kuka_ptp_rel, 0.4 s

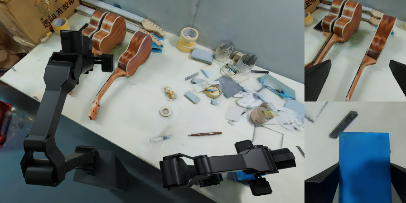R joints -77 49 31 -50 0 -1, 44 -413 79, 9 -38 -92, -97 -24 1, 61. L joints 1 69 74 -44 0 1, 352 238 289, 77 2 -63, 2 -100 -1, 86. Camera -102 -23 828, 47 3 -88, 10 -99 2

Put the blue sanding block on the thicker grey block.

R: PTP_REL {A1 0.22, A2 0.26, A3 -2.05, A4 2.31, A5 0.09, A6 0.19}
R: GRIP(55.1)
